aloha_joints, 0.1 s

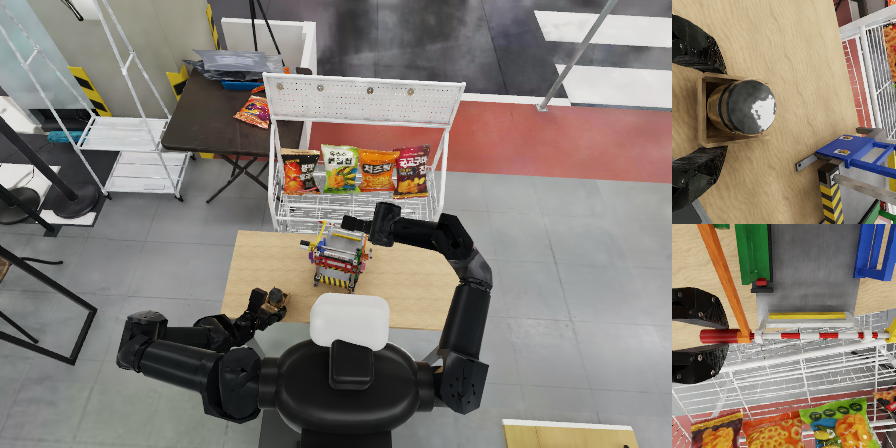R joints -108 -19 125 -86 -74 55 1, 592 -126 158, 44 -4 -90, 87 -21 44, 18. L joints 121 107 60 -115 71 -12 27, 360 244 19, 64 -30 -71, -42 -91 0, 72. Camera -125 42 1408, 52 -1 -85, 2 -100 3
[2.111, 1.869, 1.053, -2.007, 1.241, -0.205, 0.464, 0.78, -1.888, -0.330, 2.176, -1.505, -1.300, 0.963, 0.021, 0.19]

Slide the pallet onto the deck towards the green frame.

[2.051, 1.809, 1.070, -2.133, 1.249, -0.104, 0.490, 0.33, -1.886, -0.329, 2.174, -1.507, -1.301, 0.960, 0.022, 0.00]
